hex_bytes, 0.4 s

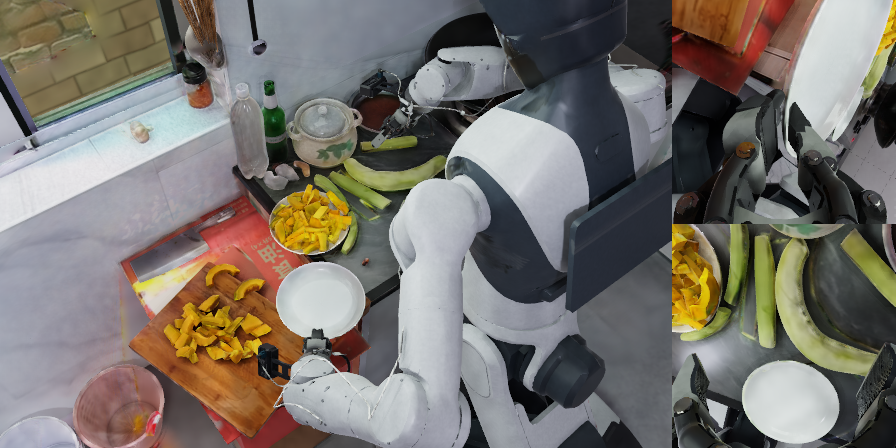R 127 1134 1117, -42 89 16, 59 14 80, 121. L -39 1262 628, 2 65 76, 1 -76 65, 3. Camera 1326, 0 80 60, 100 0 0

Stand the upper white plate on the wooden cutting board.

73F7978D47928147BE1D696066F6D98099466D1FFF
